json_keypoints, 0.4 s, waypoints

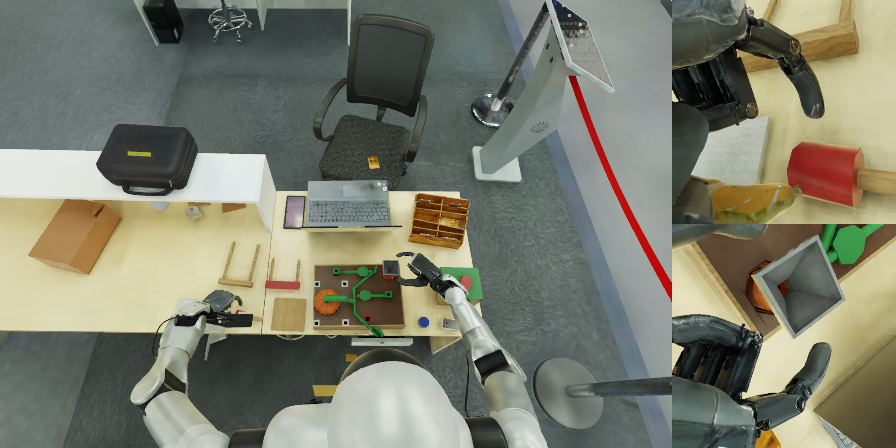R 487 -179 154, 6 90 -42, 100 -7 -1, 73, tips 23 93 133, 19 173 136, 2 107 74, -20 110 78, -39 109 74. L 389 401 40, -24 -14 -96, -96 16 22, 47, tips 55 -105 119, 61 -159 129, 28 -105 68, 7 -114 72, -12 -119 68. Camera 79 48 1291, 46 -1 -89, -4 -100 -1
{"right": {"points": [480.5, -287.1, 204.7, 440.8, -175.3, 154.5, 534.0, -181.9, 153.2], "thumb": [23.0, 92.7, 133.0], "index": [18.9, 172.5, 136.4], "middle": [2.0, 107.0, 74.1], "ring": [-19.5, 109.9, 77.7], "little": [-39.4, 108.5, 74.1]}, "left": {"points": [417.9, 417.7, 155.5, 356.9, 406.3, 47.4, 421.6, 395.7, 32.9], "thumb": [55.4, -105.0, 119.0], "index": [61.5, -158.8, 129.3], "middle": [28.4, -105.1, 67.7], "ring": [7.3, -114.3, 71.9], "little": [-12.5, -119.5, 68.1]}}

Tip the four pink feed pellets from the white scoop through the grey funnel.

{"right": {"points": [378.8, -282.9, 235.7, 334.7, -205.4, 141.8, 432.1, -213.6, 140.1], "thumb": [23.1, 93.1, 132.8], "index": [18.9, 172.3, 136.4], "middle": [2.0, 107.0, 74.0]}, "left": {"points": [418.0, 417.7, 155.5, 354.8, 406.7, 47.9, 423.9, 395.2, 32.4], "thumb": [55.4, -105.4, 118.8], "index": [61.3, -158.2, 129.3]}}
